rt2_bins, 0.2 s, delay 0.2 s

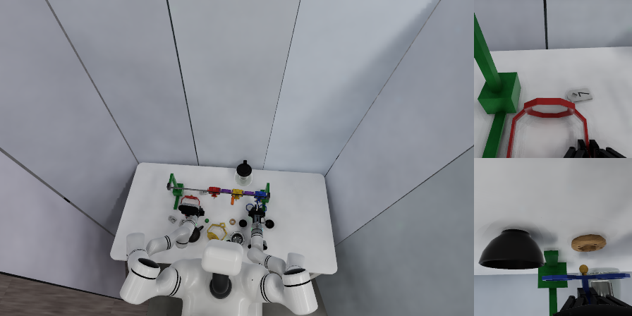R 452 -150 58, 92 -1 -39, 1 100 0, 7. L 437 178 22, 72 -5 -69, -7 -100 0, 4. Camera -103 -35 1409, 54 1 -84, 6 -100 3

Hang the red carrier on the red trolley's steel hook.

0 128 128 128 128 128 128 160 128 128 137 128 128 128 255
